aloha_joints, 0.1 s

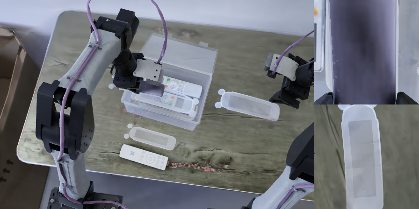R joints -17 116 105 -80 -24 -95, 385 -277 171, 10 39 -92, 98 -22 1, 86. L joints -10 113 95 -73 17 85, 356 120 135, -8 -28 -96, -99 9 6, 42. Camera -13 15 949, 36 5 -93, 13 -99 0
[-0.173, 1.981, 1.657, -1.278, 0.295, 1.484, 0.47, -0.301, 2.021, 1.832, -1.404, -0.411, -1.656, 0.96]

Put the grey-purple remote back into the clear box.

[-0.335, 1.986, 1.710, -1.238, 0.301, 1.370, 0.31, -0.384, 2.082, 1.918, -1.520, -0.432, -1.814, 0.96]
